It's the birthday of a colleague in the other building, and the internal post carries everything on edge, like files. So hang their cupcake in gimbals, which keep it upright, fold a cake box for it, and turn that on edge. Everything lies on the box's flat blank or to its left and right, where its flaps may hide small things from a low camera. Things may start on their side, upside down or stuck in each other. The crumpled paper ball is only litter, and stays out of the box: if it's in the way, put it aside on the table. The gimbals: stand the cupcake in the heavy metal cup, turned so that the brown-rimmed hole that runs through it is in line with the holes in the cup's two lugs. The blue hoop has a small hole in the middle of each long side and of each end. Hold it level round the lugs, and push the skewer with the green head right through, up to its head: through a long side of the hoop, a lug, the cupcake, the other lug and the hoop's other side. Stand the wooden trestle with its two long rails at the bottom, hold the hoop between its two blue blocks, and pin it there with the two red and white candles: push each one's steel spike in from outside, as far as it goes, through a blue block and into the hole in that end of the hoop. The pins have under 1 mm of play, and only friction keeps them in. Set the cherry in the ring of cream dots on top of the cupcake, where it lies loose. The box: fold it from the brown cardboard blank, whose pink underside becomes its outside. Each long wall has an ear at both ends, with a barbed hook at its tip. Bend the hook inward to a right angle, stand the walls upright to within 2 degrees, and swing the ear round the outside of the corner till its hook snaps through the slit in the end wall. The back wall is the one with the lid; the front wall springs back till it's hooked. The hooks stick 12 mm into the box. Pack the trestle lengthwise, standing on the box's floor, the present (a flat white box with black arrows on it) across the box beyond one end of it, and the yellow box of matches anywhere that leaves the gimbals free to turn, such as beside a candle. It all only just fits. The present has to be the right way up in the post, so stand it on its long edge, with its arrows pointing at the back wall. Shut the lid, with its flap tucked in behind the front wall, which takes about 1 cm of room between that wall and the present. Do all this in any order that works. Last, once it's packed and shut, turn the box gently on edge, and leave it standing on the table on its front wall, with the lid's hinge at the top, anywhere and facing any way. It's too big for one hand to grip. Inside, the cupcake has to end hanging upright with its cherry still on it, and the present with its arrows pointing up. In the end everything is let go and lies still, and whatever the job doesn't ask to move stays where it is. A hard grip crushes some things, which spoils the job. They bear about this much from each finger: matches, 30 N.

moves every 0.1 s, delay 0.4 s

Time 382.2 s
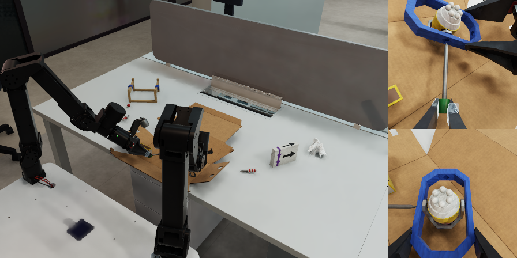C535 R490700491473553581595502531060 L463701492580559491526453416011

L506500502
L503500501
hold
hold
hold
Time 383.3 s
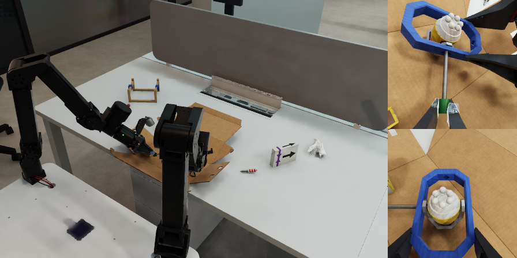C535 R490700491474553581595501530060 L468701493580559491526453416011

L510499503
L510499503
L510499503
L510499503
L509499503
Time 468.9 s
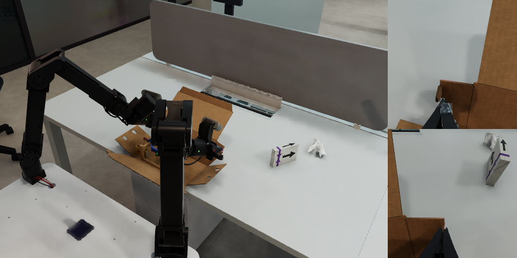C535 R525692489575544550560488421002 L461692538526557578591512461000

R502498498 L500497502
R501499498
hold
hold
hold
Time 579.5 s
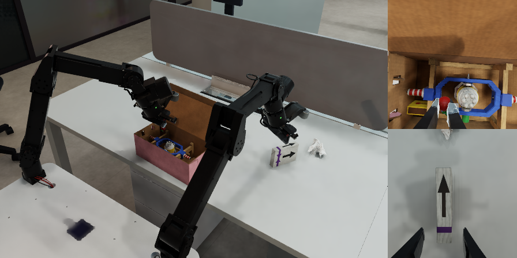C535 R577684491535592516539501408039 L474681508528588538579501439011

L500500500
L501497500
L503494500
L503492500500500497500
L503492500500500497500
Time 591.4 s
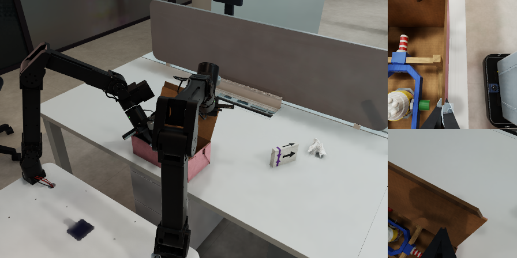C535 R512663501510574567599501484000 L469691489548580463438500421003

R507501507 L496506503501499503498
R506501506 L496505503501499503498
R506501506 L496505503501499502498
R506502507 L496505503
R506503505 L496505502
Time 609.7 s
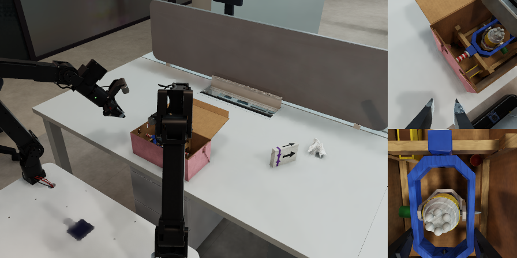C535 R480698501477595519561499579060 L438676518561577519531499405022

R500505499499500499506
R501505499
R501505499499500499514
R501505499
R501503498499500500496
R500499500500500501491
R499499500500500501495
R499497500
R498497500500500501485
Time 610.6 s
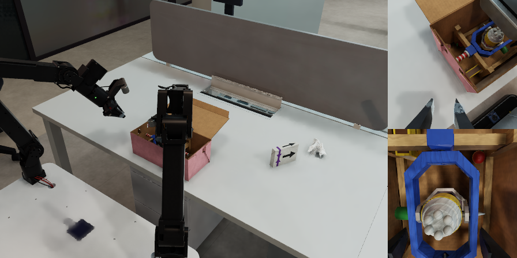C535 R481700500478596518561500579069 L438676518561577519531499405022

R499498500500500501485
R499498500500500501488
R499498500500500501488
R499498500500500500488
hold
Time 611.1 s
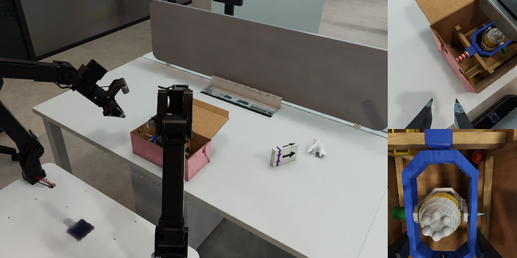C535 R481700500478596518561500579060 L438676518561577519531499405022

hold
hold
hold
hold
hold
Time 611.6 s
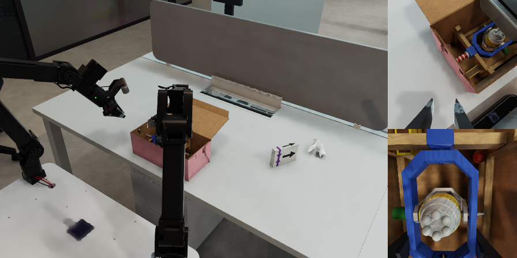C535 R480700500477596517561501579060 L438676518561577519531499405022

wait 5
R501497500
R501494499
R501490497
R501486497
R502481498
R503480498
R503480497
R503480497
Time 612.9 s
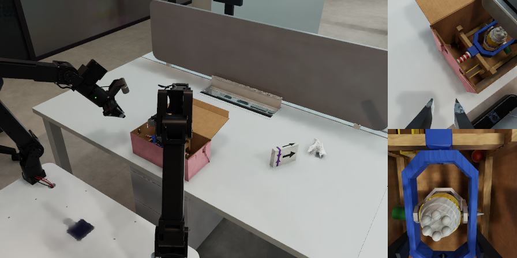C535 R481699499477596516561501579060 L438676518561577519531499405022

R502477497
R502474497
R502473497
R502473497
R501474496
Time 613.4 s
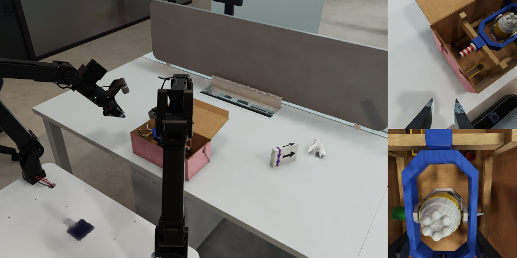C535 R482690499478596517562501579060 L438676518561577519531499405022

R501475496
R502476495
R503477495
R513488488
R521497481
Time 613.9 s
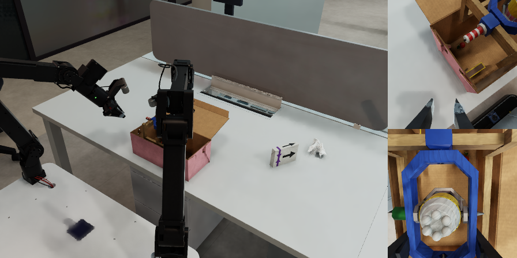C535 R482677499478596518562499579060 L438676518561577519531499405022

R526500477
R525497478
R523498480
R523499481
R523499480
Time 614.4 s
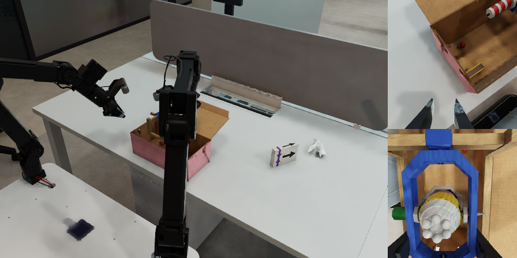C535 R487671495478596517562500579060 L438676518561577519531499405022

R523499480
R523499480
R523499480
R520499481
R516499482
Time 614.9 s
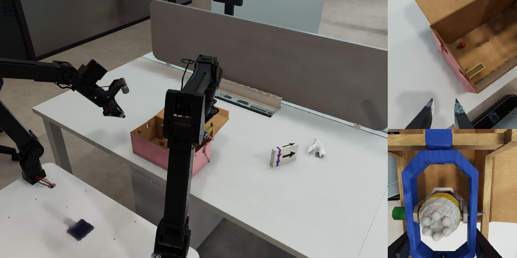C535 R502670483479596517562500578060 L438676518561577519531499405022

R512500485
R505500491
R503500493
R503499493
R504499492
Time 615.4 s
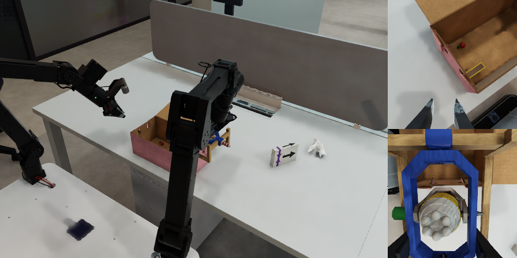C535 R513670475479596518562499578060 L438676518561577519531499405022

R503500493
R502500494
R502500494
R502499494
R500500495
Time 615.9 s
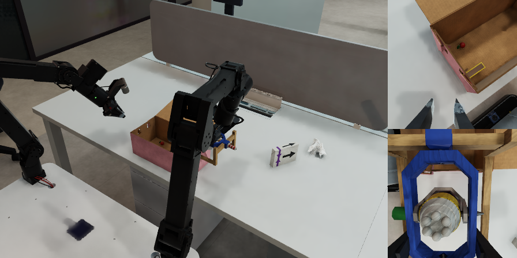C535 R517670471479596518562499579060 L438676518561577519531499405022

R498500497
R496499498
R496499499
R496499499
R496499499
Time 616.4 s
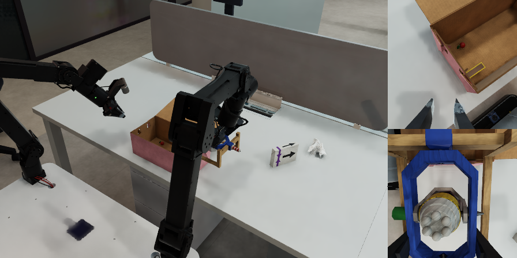C535 R520670469479596518562499579060 L438676518561577519531499405022

R497500499
hold
hold
hold
hold
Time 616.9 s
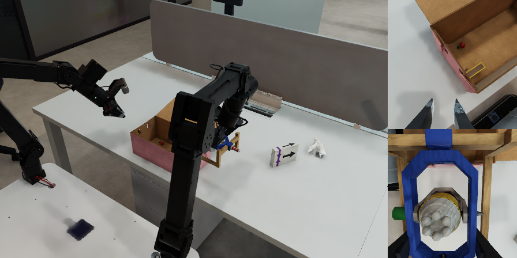C535 R519670468477596518561500579060 L438676518561577519531499405022

L508500501501492501500
L517500502501483502500
L522499504501477502500
L521498506501475502500
L520499506501475502500
L518500505500475503500
L516501505500474504500
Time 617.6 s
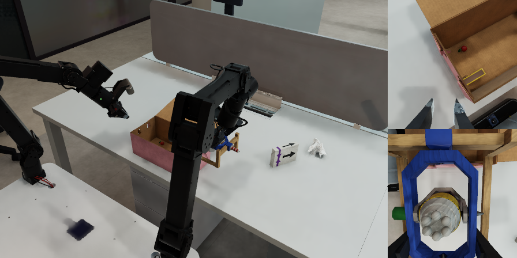C535 R519670468477596518561500579060 L443676518557578526541501409022

L515501505501474504500
L515503504501475504500
L515505504501475504500
L514509504501475504500
L513513504502475505500
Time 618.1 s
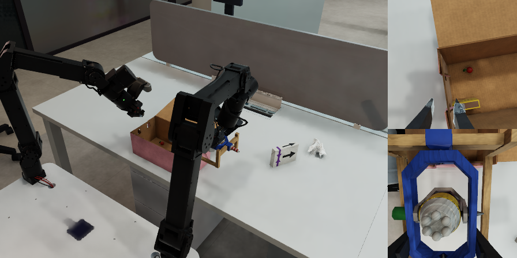C535 R519670468477596518561500579060 L454675519541580544570504429022

L511523504502477505500
L509529504502479504500
L505526504502483504500
L503521503503488503500
L501517503503491502500
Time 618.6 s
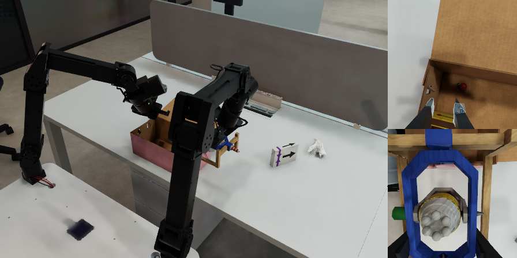C535 R519670468477596518561500579060 L464679520520582554589508455022

L500515503503493502500
L499512503503495502500
L498509502503496502500
L499506502503497502500
L499505502503497502500
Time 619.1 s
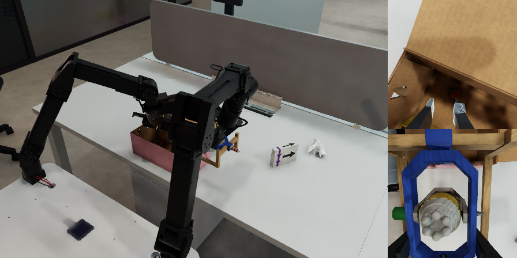C535 R519670468477596518561500579060 L469692520504582557596511476022

L498505502503497502500
L497505502503497503500
L497505503503497503500
L496502502503498502500
L496499502503499502500
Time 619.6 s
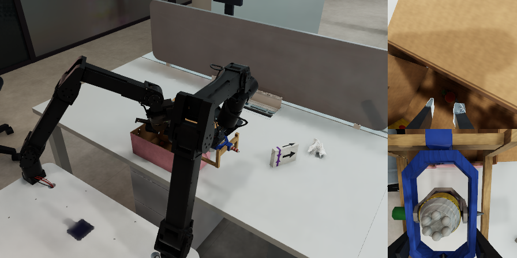C535 R519670468477596518561500579060 L470697520501582557598512482022

L496498502503499502500
L496498502503499502500
L495498502503500502500
L495498502503500503500
L496498502
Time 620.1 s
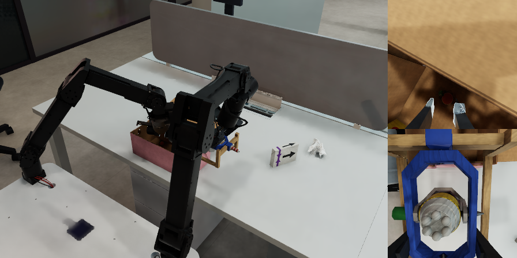C535 R519670468477596518561500579060 L471700520499582557598512485022

L498498501
hold
hold
hold
L500504501
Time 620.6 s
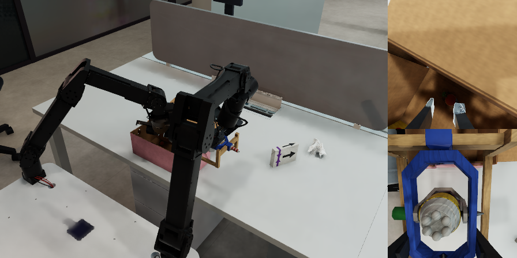C535 R519670468477596518561500579060 L470699521497581559598514485022

L500509501
L500512501
L500513502
L501512502
L501511502
L502510502
L502509503
